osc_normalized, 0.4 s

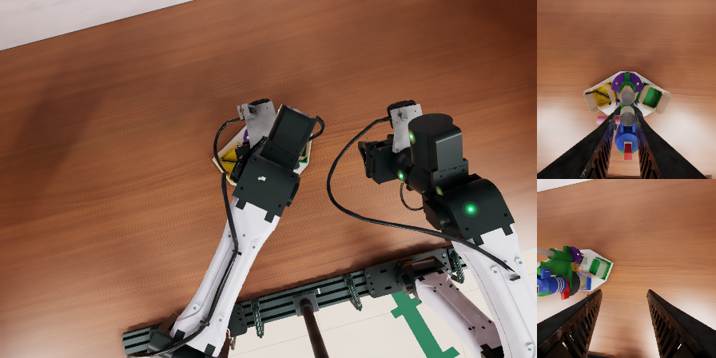R 303 -205 201, 51 13 -85, -1 -99 -16, 60. L 354 5 183, 36 0 -93, 0 -100 0, 27. Camera 263 22 888, 4 -1 -100, -26 -97 0

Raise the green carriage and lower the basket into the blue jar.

[0.000, 0.000, 0.000, 0.000, 0.000, 0.000, -0.29, -0.073, -0.017, 0.217, -0.041, -0.039, 0.001, 0.41]
